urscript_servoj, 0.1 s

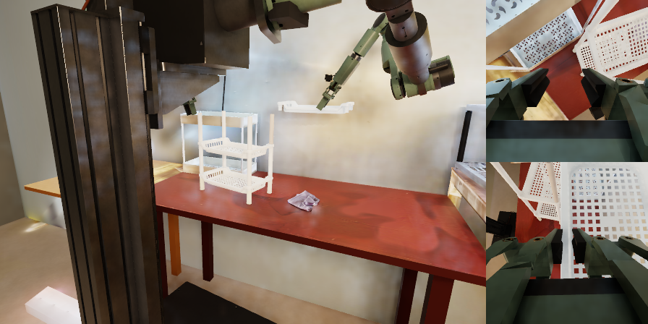R joints 157 -73 -92 -66 62 119 -58, 532 -164 375, -6 53 -85, 99 11 0, 13. L joints 48 60 -79 -120 -64 121 -37, 420 405 330, 19 -21 -96, -43 -90 11, 46. Camera -568 -495 429, 82 51 -24, 53 -85 1
servoj([2.7365, -1.2728, -1.5989, -1.1546, 1.0854, 2.0782, -1.0160]) # right
rq_move(211) # right
servoj([0.8427, 1.0508, -1.3790, -2.1016, -1.1207, 2.1128, -0.6477]) # left
rq_move(99) # left

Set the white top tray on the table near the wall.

servoj([2.6700, -1.2387, -1.6182, -1.0747, 1.0772, 1.9965, -1.1518]) # right
rq_move(255) # right
servoj([0.9106, 1.0521, -1.4675, -2.1425, -1.1146, 1.9854, -0.4039]) # left
rq_move(92) # left
